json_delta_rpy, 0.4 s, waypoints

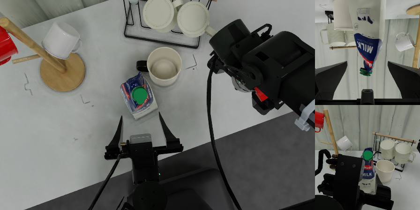R 356 -199 177, 11 -22 -97, 87 50 -2, 83. L 341 42 161, 97 -18 -17, 18 98 0, 84. Camera 269 24 761, 15 -5 -99, -29 -96 0

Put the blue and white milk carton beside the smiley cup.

{"right": {"position": {"x": 0.5, "y": -0.6, "z": 0.3}, "rotation": {"roll": -0.2, "pitch": -0.2, "yaw": 0.2}}, "left": {"position": {"x": 1.4, "y": 1.8, "z": -4.6}, "rotation": {"roll": 0.9, "pitch": 0.5, "yaw": -0.1}}}
